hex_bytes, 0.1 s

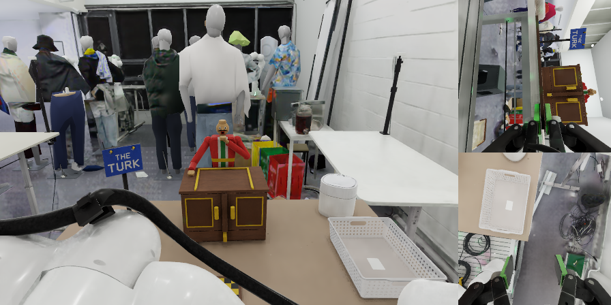R 608 222 583, -6 94 34, 98 0 17, 66. L 12 621 523, -50 0 86, 0 -100 0, 6. Camera 623, 0 33 94, 100 1 0

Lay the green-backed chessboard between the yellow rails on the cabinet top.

80080080080080080034D8048477F8800800800FF8
